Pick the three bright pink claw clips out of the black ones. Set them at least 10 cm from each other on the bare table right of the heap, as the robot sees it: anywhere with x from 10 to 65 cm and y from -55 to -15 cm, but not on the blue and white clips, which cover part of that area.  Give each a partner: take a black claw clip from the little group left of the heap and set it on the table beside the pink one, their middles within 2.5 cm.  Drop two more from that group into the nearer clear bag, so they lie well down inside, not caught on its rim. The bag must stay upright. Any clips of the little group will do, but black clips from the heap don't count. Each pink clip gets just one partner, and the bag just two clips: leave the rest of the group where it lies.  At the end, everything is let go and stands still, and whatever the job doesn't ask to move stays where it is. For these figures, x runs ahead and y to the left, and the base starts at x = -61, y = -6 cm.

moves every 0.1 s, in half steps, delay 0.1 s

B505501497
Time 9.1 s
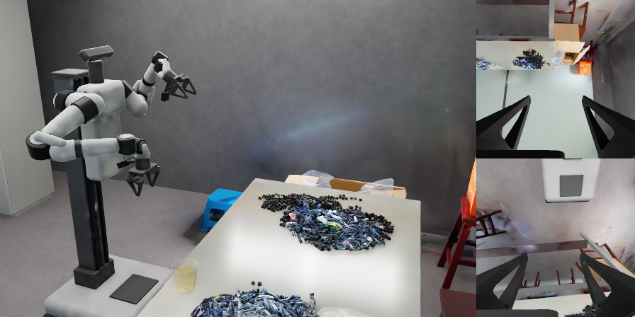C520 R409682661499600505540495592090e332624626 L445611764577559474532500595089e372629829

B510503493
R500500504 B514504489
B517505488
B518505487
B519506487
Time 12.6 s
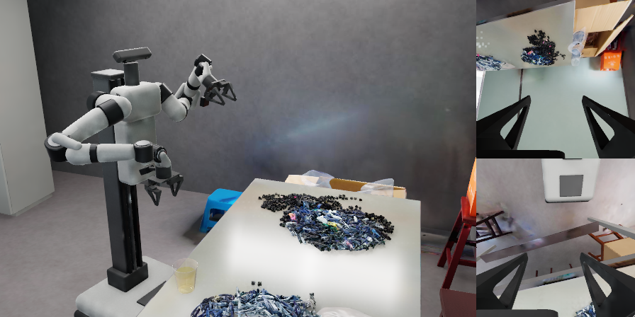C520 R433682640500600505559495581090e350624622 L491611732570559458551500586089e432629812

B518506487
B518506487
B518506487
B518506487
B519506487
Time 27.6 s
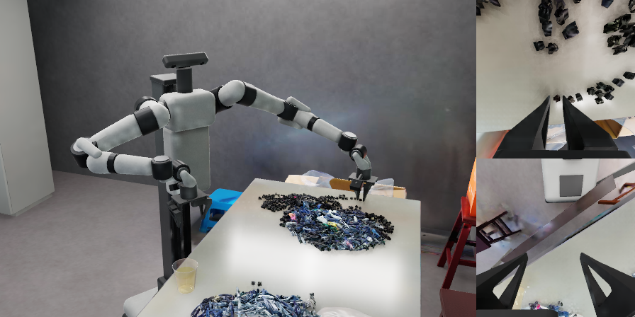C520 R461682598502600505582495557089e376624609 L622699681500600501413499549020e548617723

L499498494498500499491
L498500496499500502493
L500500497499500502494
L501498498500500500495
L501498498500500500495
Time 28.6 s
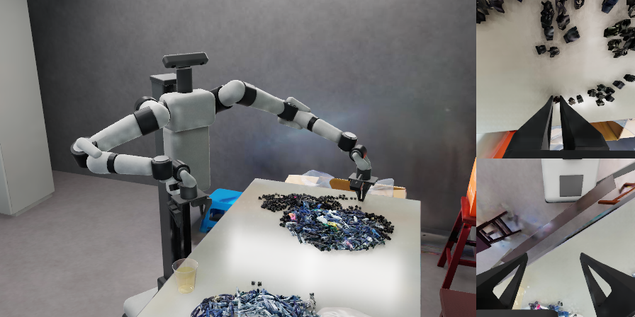C520 R461682598502600505582495557089e376624609 L622699680500600500413500550011e548616724

L500486500
L500472500500504500500
L499442502
L497418510500506500500
L476406539501506498500
L456406572502506497500
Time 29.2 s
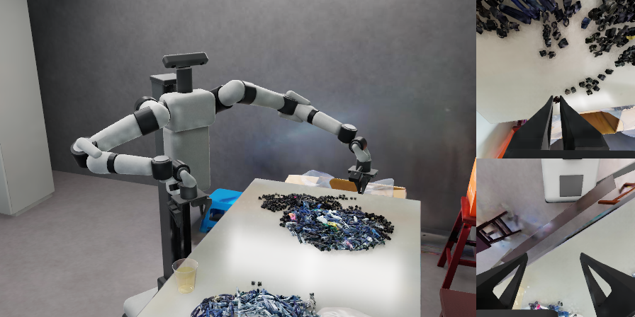C520 R461682598502600505582495557089e376624609 L619686679499600498416500554011e546605729

L437442608505504496500
L427478628505504496500
L415500629504506501500
L415494619503506500500
L426500602501506498500
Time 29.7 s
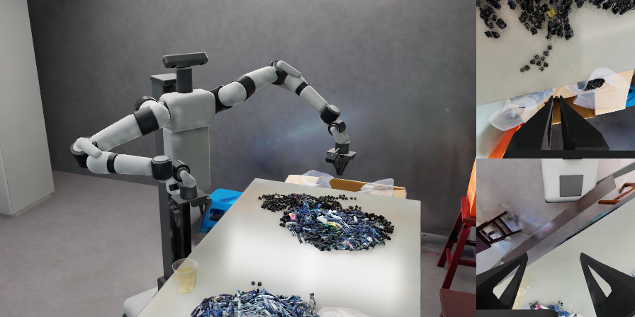C520 R461682598502600505582495557089e376624609 L599681706499600500419499559011e537579741

L432510594500506497500
L456536565500506497500
L464560541500506500500
L481566516500506500500
L486562512
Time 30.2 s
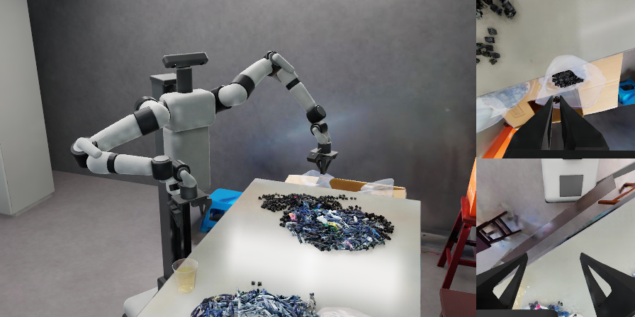C520 R461682598502600505582495557089e376624609 L588690721500600500422500562011e532573743

L496542505500504500500
L499528504
L502512504500502500516
L502506504500502500516
L499502502500502500511
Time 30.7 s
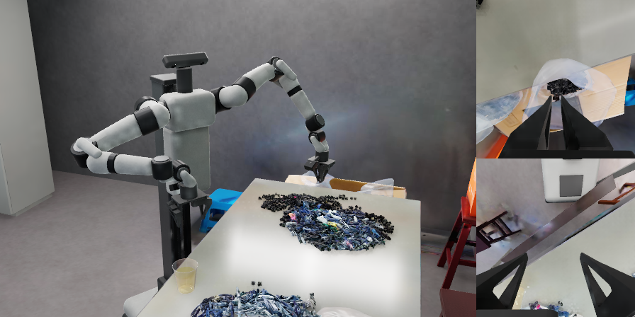C520 R461682598502600505582495557089e376624609 L587696722500600500423500563025e535578742

hold
hold
hold
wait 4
L500486500500506500500
L500474500500514500500
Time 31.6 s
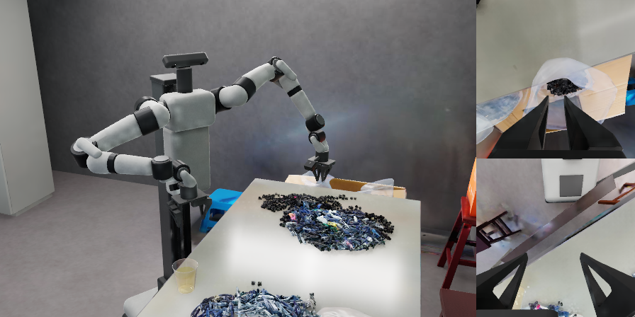C520 R461682598502600505582495557089e376624609 L587696721500600500424500565026e534576743

L504442498501520498500
L510416493501522498500
L535406456501526498500
L557412428501530498500
L569448395498532499500
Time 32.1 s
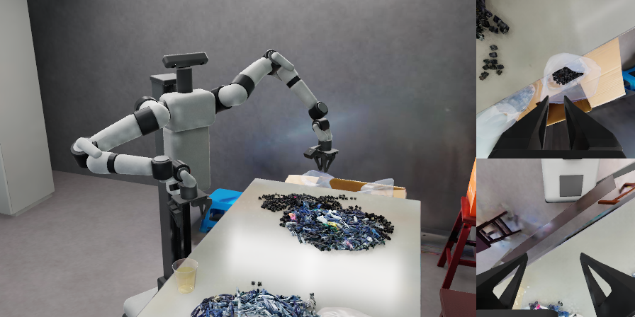C520 R461682598502600505582495557089e376624609 L593678714501600500440501580026e533574742

L572486391500530500500
L567516388500530503500
L560530387499530504500
L543556413499528504500
L527578435499526504500
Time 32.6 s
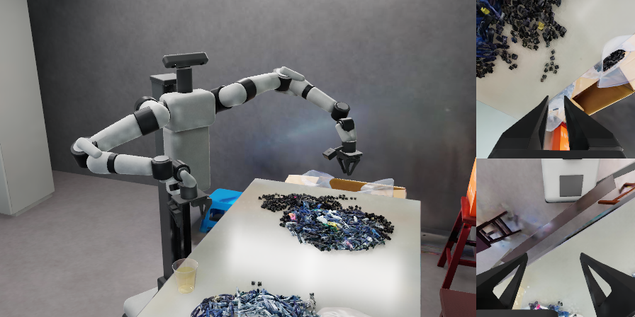C520 R461682598502600505582495557089e376624609 L612677687504600498464503593026e543592737

L506588469502518507500
L495580484501512506500
L495550494500508503500
L504526498
L504508498
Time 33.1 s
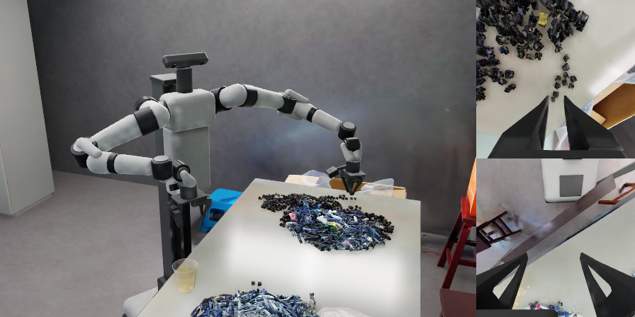C520 R461682598502600505582495557089e376624609 L612694684500600501475499597026e547611731

hold
L501498496
L502498497
L502498497
hold
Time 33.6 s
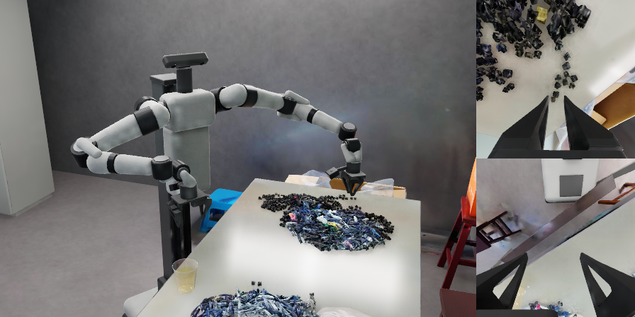C520 R461682598502600505582495557089e376624609 L612694684500600500474500597026e547612731

hold
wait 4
L500508500
L501518498
L498524499
L498526496
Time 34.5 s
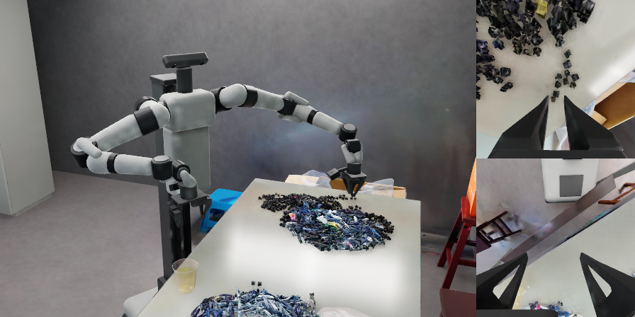C520 R461682598502600505582495557089e376624609 L613696684501600501474499597026e547614730

L497520498
L497516498
L497508498499500502495
L498504499497500500495
L498500499498500499491
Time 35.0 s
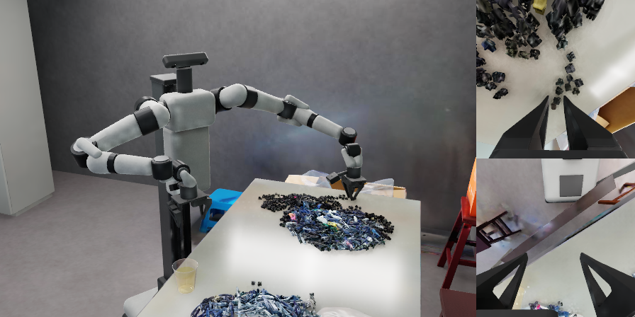C520 R461682598502600505582495557089e376624609 L613699683500600500474500597021e547616729

L498500499500500500491
L497502500500500500491
L498502499500500500494
L499500502500500500495
L498500499500500500495
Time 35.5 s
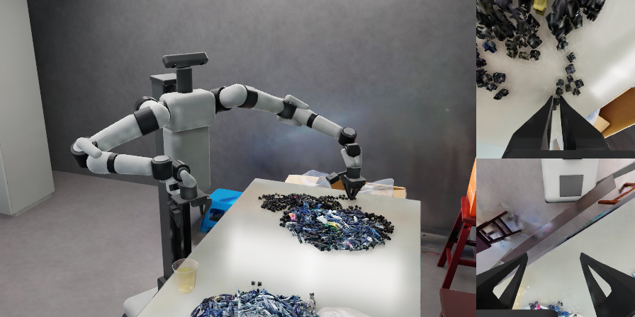C520 R461682598502600505582495557089e376624609 L613699683501600500474500597012e547616729

L500500500500500500495
L500500500500498500506
hold
hold
hold
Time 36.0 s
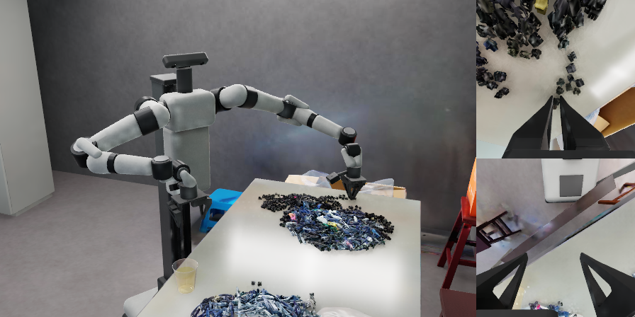C520 R461682598502600505582495557089e376624609 L613699683501600500474500596012e547615729

hold
L498490499
L498478499
L500448503
L501424508
L490404537
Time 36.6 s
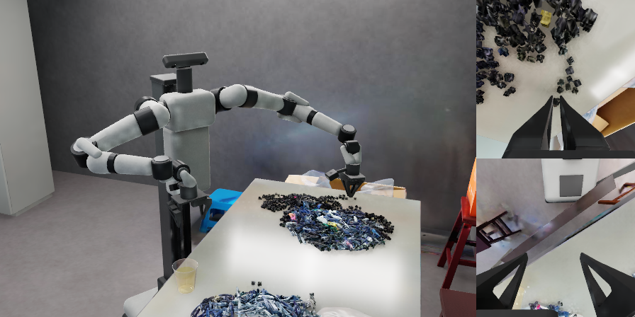C520 R461682598502600505582495557089e376624609 L611692683499600498474501597012e545607732

L472402564
L453436600
L442468617
L433488622
L435488614
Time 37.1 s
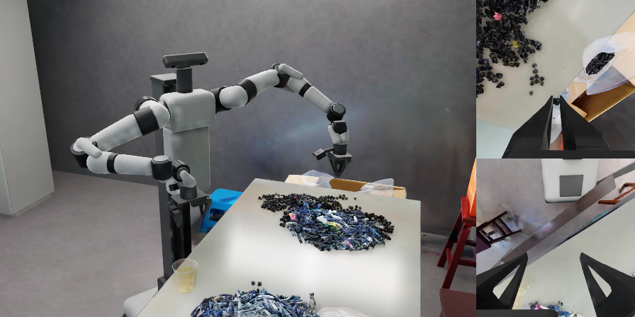C520 R461682598502600505582495557089e376624609 L596681705499600499474500596012e539581740

L445500596
L454516588
L470540560
L478560533
L490560510
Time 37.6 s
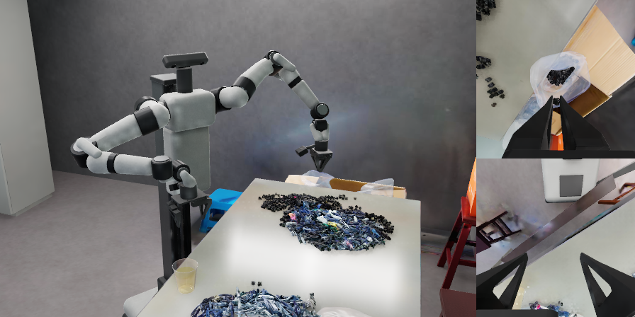C520 R461682598502600505582495557089e376624609 L585688723501600500473500596012e533572741

L494556505
L501538506
L503526502
L504510501
L506504502
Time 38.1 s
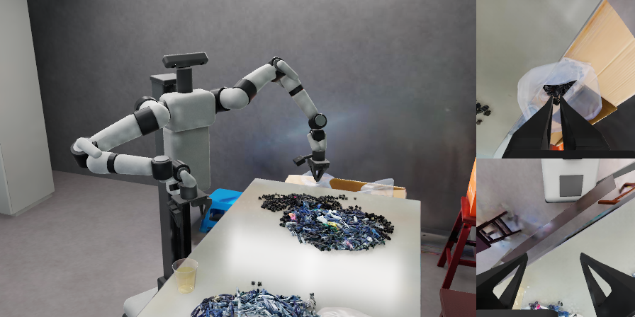C520 R461682598502600505582495557089e376624609 L583697723500600500474500596012e536578741

L507500500
L507500500
L507498500
L506498502
L506498502
L504498501
hold
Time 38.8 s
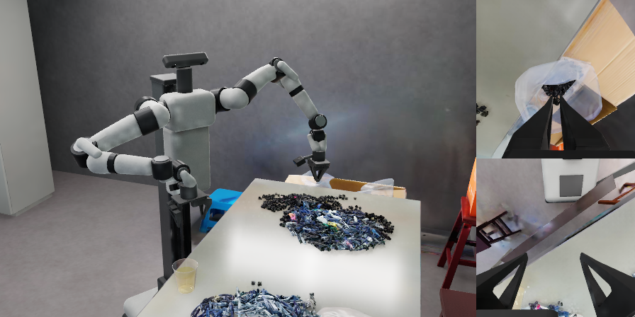C520 R461682598502600505582495557089e376624609 L584697724500600500473500596012e536578741

hold
hold
L500500497500502500514
L500500497500502500512
L498500499499500502508
hold
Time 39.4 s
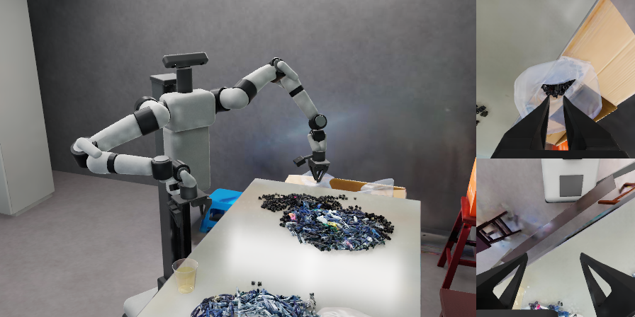C520 R461682598502600505582495557089e376624609 L584697724500600500474500597023e536578741

hold
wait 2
L500488497496494505500
L500474497492486511500
L502446497489478514500
L504422495488476516500
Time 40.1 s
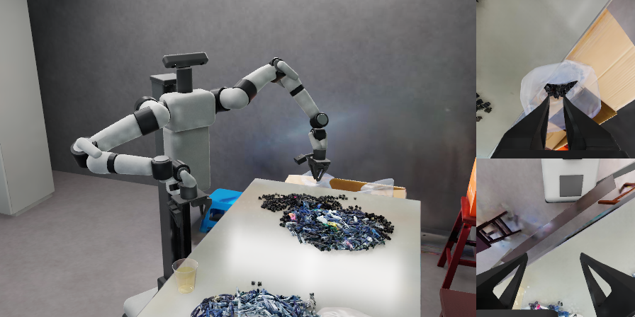C520 R461682598502600505582495557089e376624609 L583693722493600493465504594023e535577741

L500410460487472518500
L496412429486468519500
L485444386482470521500
L477478370482470524500
L473500362482468527500
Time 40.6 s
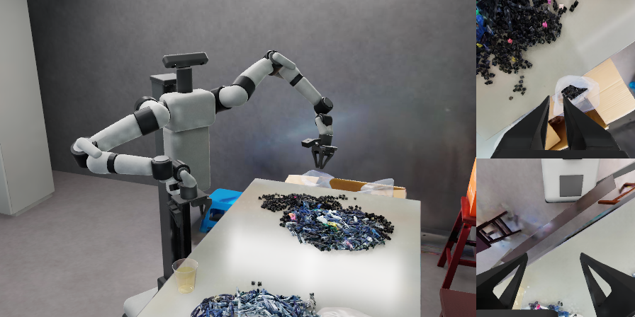C520 R461682598502600505582495557089e376624609 L582676703481595475440509579023e533573742

L470504360482468527500
L477502365482470524500
L477502368482470524500
L478526393484472525500
L478544413485476524500
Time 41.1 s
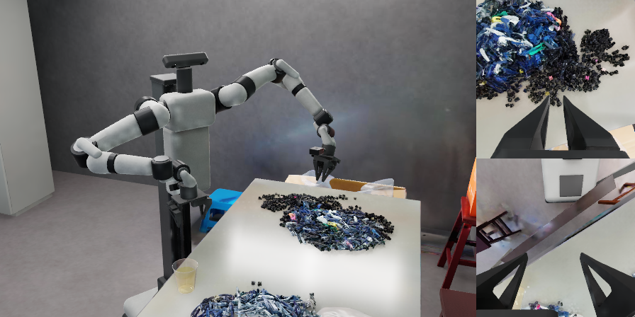C520 R461682598502600505582495557089e376624609 L578677670472584454419505559023e538582741

L486558452490482517500
L493564482494486511500
L497548498498492506500
L498530499
L500514500
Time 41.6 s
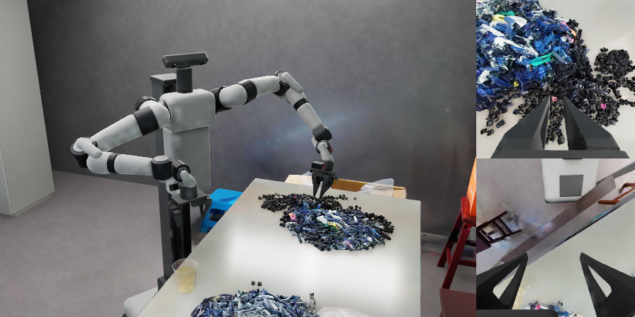C520 R461682598502600505582495557089e376624609 L575689664469579447413500550023e542592739

L503504500
L502502504
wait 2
L501514498500500500495
L504526495500500500495
L499528494500500500491
